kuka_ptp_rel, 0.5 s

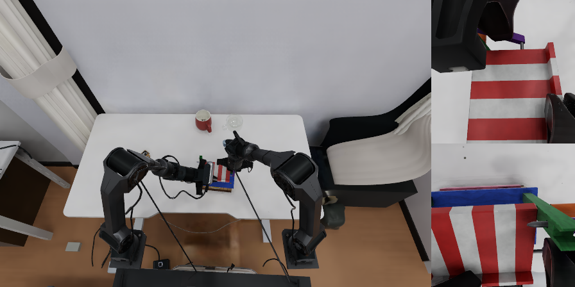R joints 38 113 -69 -7 46 51, 297 -86 174, 9 -2 -100, -11 -99 1, 8. L joints -31 116 -42 66 -34 -3, 257 0 156, 12 -72 -69, -96 9 -26, 5. Camera -135 -16 1090, 52 1 -85, 1 -100 -1

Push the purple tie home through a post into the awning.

R: PTP_REL {A1 0.14, A2 -1.11, A3 -0.06, A4 -0.04, A5 1.33, A6 0.08}
R: GRIP(19.9)
L: PTP_REL {A1 1.31, A2 -2.55, A3 1.57, A4 2.79, A5 -0.09, A6 -2.00}
L: GRIP(20.3)
